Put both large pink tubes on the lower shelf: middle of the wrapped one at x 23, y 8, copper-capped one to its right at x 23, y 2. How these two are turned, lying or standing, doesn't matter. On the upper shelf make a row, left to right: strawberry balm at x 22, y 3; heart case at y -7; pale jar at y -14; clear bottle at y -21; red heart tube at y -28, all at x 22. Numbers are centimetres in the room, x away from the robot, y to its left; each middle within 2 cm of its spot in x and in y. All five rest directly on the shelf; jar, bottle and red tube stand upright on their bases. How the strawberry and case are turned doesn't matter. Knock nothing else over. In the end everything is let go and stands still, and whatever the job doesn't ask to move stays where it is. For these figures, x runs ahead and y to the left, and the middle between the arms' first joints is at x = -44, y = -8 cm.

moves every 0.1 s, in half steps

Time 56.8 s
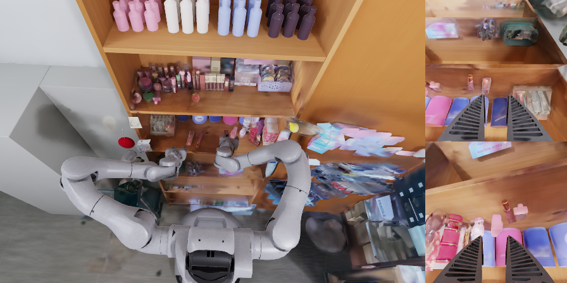C558 R536797440525564573405500532044e586702355 L457791417503571571400499506043e391678336

R494506508e466470510
R493490516
R497494514500502500500
R502500510
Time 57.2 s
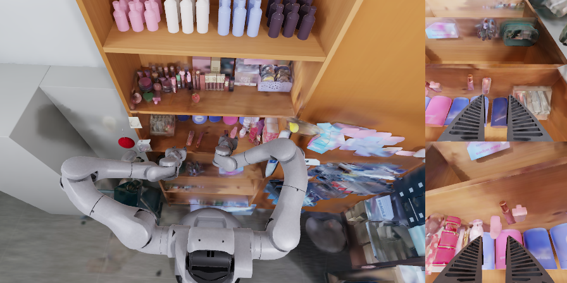C558 R535797442526564573406500534044e581698356 L457791417503571571400499506043e391678336

R496500508e476480505
R496502504500502500500e472476505
R497492512
R499496512502504500500
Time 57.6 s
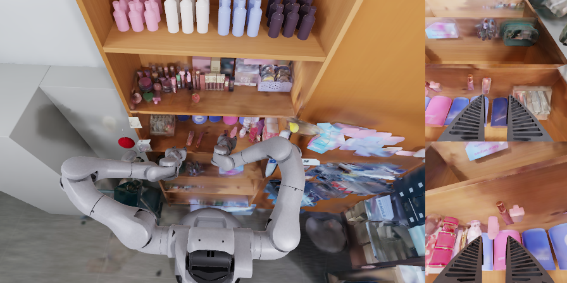C558 R534798443526564572406499534044e578696357 L457791417503571571400499506043e391678336

R502500510
R498504508e482490503
R496504506498502502500e480486503
R497496512
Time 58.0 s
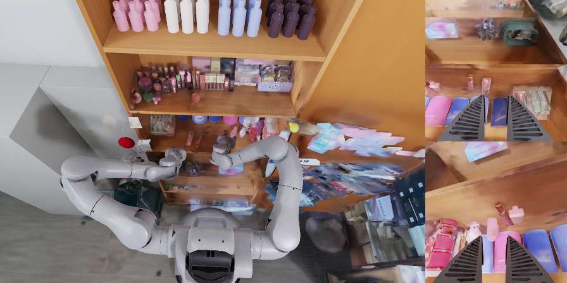C558 R533799444527565571407499536044e575695357 L457791417503571571400499506043e391678336

R500494510
R502498504
hold
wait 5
R506506510
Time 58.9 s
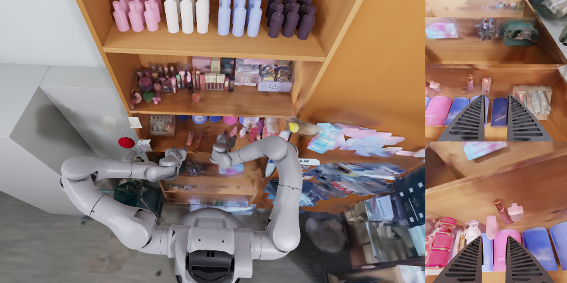C558 R533798445527564572407499536044e575695357 L457791417503571571400499506043e391678336

R511514517
R511516513
R511520511
R513522517
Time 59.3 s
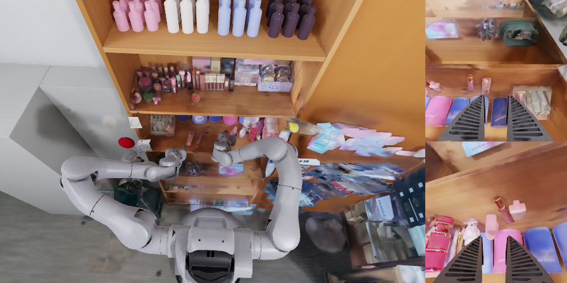C558 R535800449527564572407499536044e575697358 L457791417503571571400499506043e391678336

R515524519498498500500
R513524517
R513522517
R511522517
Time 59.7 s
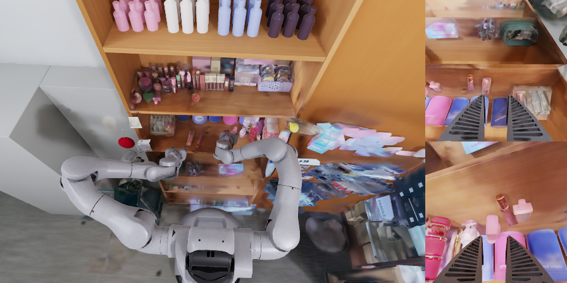C558 R537804453526565572406499535044e576699358 L457791417503571571400499506043e391678336

R511520515
R507516512
R504516510
R504516510
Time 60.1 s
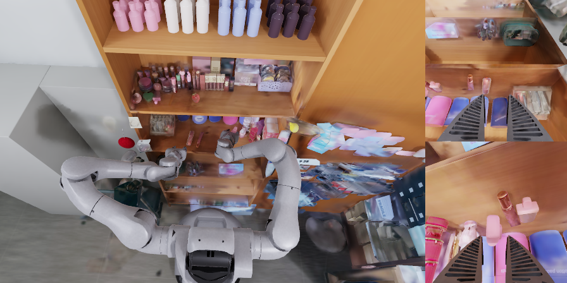C558 R539806456526565572406499535044e576702358 L457791417503571571400499506043e391678336

R502514506
R502510502
R502510502
R502508500
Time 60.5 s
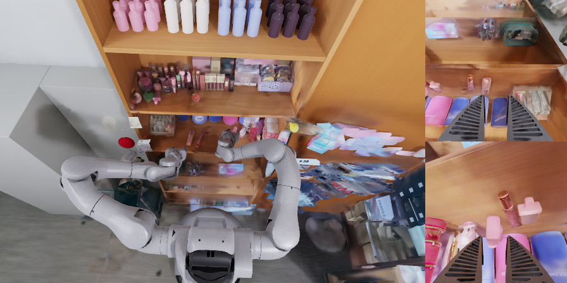C558 R539807457526565571406499535044e576703358 L457791417503571571400499506043e391678336

R502506498
R502504498498498500495
R500504498498498500495
R500502498500500500491
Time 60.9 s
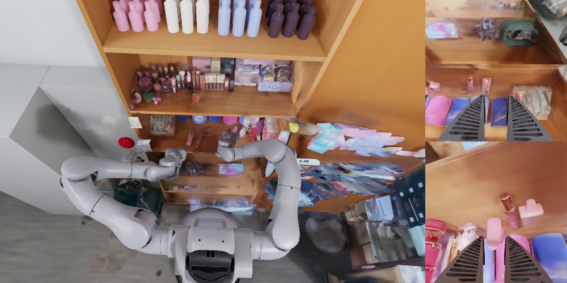C558 R539808456526566571406499535037e576703358 L457791417503571571400499506043e391678336

R500500500500500500491
R500500500500500500491
R500500498500500500491
R500500500500500500491
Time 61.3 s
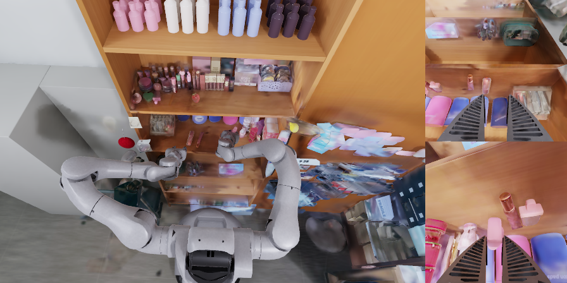C558 R539808457526566571406499535027e576703358 L457791417503571571400499506043e391678336

R500500500500500500495
R498500500500500500491
R500500500500500500495
R500500500500500500495
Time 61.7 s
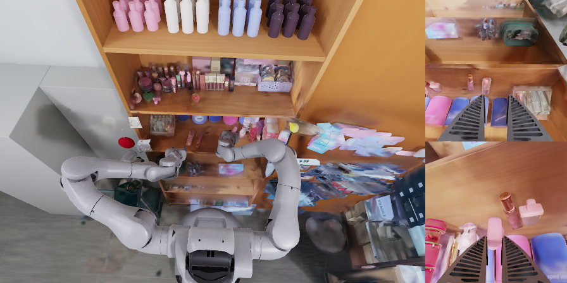C558 R540808457526566571406499535026e576703358 L457791417503571571400499506043e391678336

R498492498500500500495
R498482496500500500506
R498470492
R493462486
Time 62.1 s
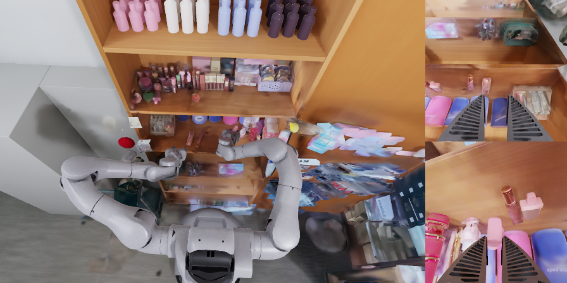C558 R540804456526565571406500535026e577700357 L457791417503571571400499506043e391678336

R492474490
R494490494
R496502494
R494502494
R494502494
R494502494
R494502494
R494502494
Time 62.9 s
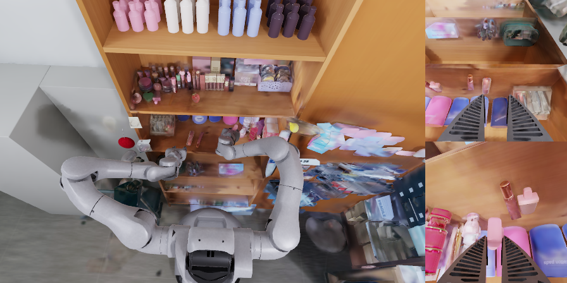C558 R540801456526565571406499535026e577698357 L457791417503571571400499506044e391678336

R496502496
hold
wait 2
R497490482500498500500
R496478468500496500500
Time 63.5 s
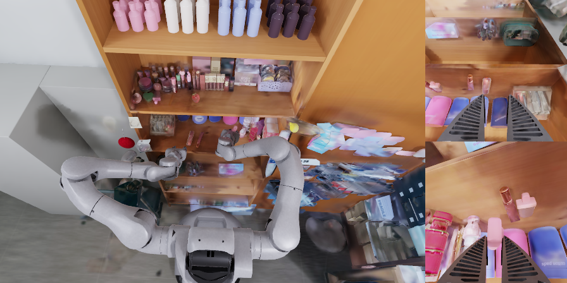C558 R538801453525566571406499534026e579696356 L457791417503571571400499506044e391678336

R495454446500492500500
R499438430498488500500
R496426420498486502500
R496420418500486502500e558432457
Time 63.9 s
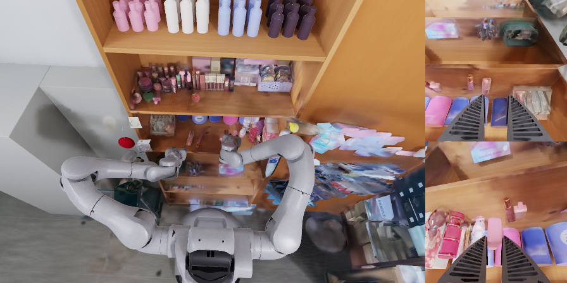C558 R537790437519568571403499526026e586683351 L457791417503571571400499506044e391678336

R496416420500486500500e556436451
R496414420498488500500
R492406426500486500500
R493402430500484502500
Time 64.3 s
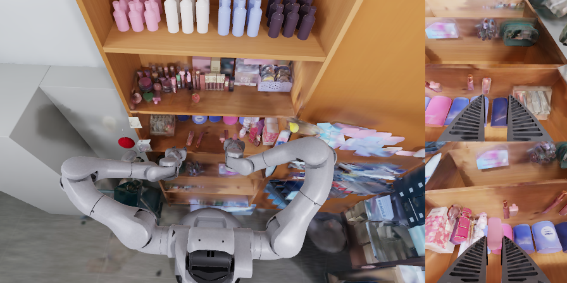C558 R535774421511569571401500516026e596671340 L457791417503571571400499506044e391678336

R495396440500486502500
R495392448500486500500
R492384458502484500500
R490380464502484502500
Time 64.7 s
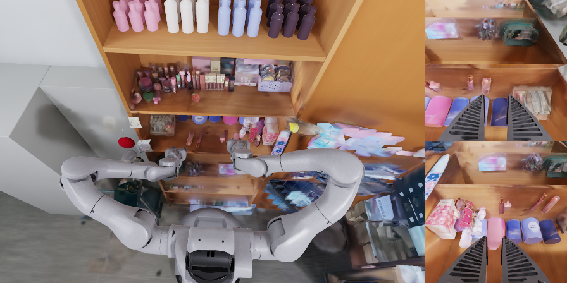C558 R535754409504571571400500506026e606661323 L457791417503571571400499506044e391678336

R491376476502486502500
R491374484504486502500e541502436
R494370498506486502500e534510452
R496378504502488502500
